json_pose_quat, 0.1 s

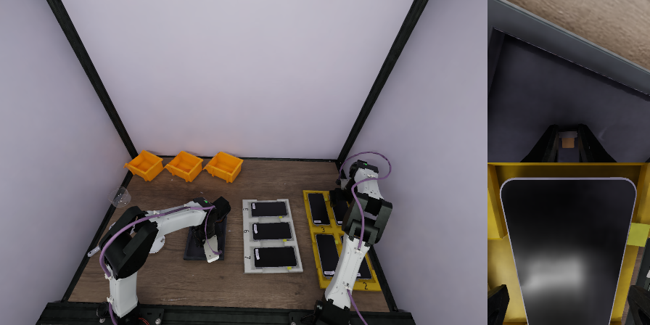R 440 -499 34, 1 -1 -100, -2 -100 1, 87. L 257 90 19, -4 5 -100, -45 89 6, 13. Camera -83 -48 859, 69 0 -73, 2 -100 1
{"right": {"position": [0.440, -0.499, 0.034], "rotation": [0.003, 1.000, -0.011, 0.006], "gripper": 0.087}, "left": {"position": [0.257, 0.090, 0.019], "rotation": [0.012, 0.231, -0.973, -0.029], "gripper": 0.013}}

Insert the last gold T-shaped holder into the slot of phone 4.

{"right": {"gripper": 0.088}, "left": {"position": [0.267, 0.085, 0.023], "rotation": [0.003, 0.227, -0.974, -0.010], "gripper": 0.022}}
